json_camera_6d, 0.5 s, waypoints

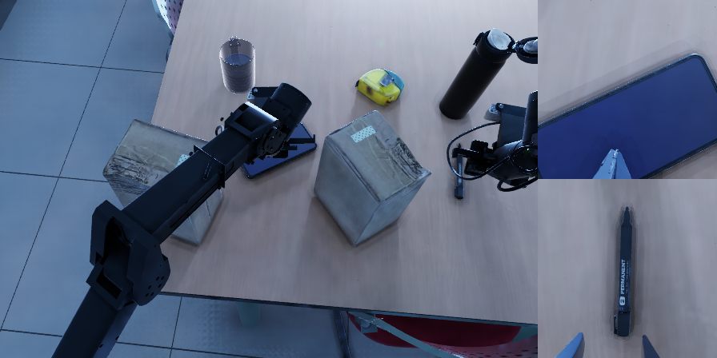R 397 -19 764, 0 8 100, 97 23 -2, 35. L 2 -71 829, 2 -5 100, 100 0 -2, 0. Camera 758, 1 -46 -89
{"right": {"position": [0.397, -0.019, 0.764], "rotation": [0.235, -0.968, 0.081, 0.972, 0.235, -0.019], "gripper": 0.035}, "left": {"position": [0.002, -0.071, 0.829], "rotation": [-0.002, -0.999, -0.046, 1.000, -0.001, -0.020], "gripper": 0.000}}

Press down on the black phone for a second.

{"right": {"position": [0.397, -0.020, 0.764], "rotation": [0.235, -0.968, 0.082, 0.972, 0.235, -0.018], "gripper": 0.035}, "left": {"position": [0.004, -0.082, 0.818], "rotation": [-0.010, -0.997, -0.077, 1.000, -0.007, -0.030], "gripper": 0.000}}
